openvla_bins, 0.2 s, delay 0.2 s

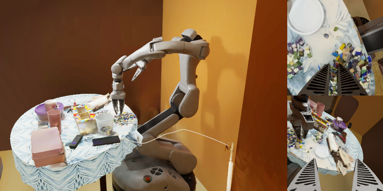R -123 -160 2112, -74 67 -4, -59 -63 50, 119. L -179 125 1911, 0 94 34, 99 4 -11, 22. Camera 802, 0 -94 -34

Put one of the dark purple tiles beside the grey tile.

128 128 128 128 128 128 253 128 130 129 128 128 128 46
